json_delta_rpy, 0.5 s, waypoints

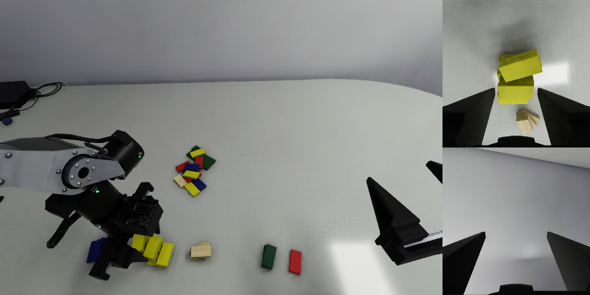R 236 -238 230, 98 21 -3, -21 97 -12, 88. L 216 158 44, -5 -26 -97, 98 -20 0, 52. Camera 56 5 474, 70 3 -71, 1 -100 -3

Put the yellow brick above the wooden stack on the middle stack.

{"left": {"position": {"x": 1.1, "y": 2.1, "z": 17.2}, "rotation": {"roll": 0.0, "pitch": 0.1, "yaw": 0.0}, "grip": 0.62}}
